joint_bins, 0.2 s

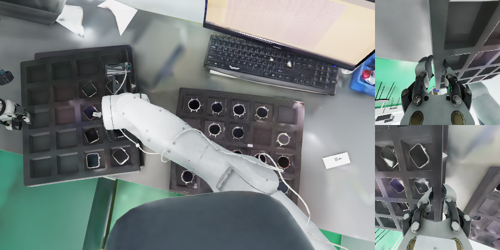R joints -30 -109 32 -49 -53 52 67, 483 159 94, 36 14 -92, 8 -99 -12, 20. L joints 8 -38 2 -45 -14 -6 -76, 460 473 91, -6 -17 -98, 9 -98 16, 21. Camera 191 4 994, 24 -2 -97, -7 -100 0

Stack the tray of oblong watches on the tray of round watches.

127 135 126 119 128 124 132 0 128 135 128 112 127 140 132 0
